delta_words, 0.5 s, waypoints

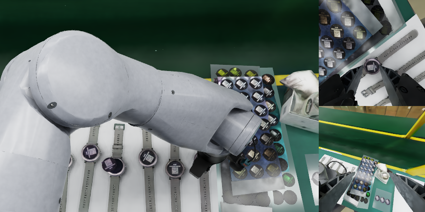R 305 509 261, -18 81 55, 95 0 31, 82. L 110 814 190, 0 100 -1, -60 0 -80, 40. Camera 847, 0 93 37, 100 0 0

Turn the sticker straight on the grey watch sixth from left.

L left 1 down 4 near 1 tipaway 0 close 1
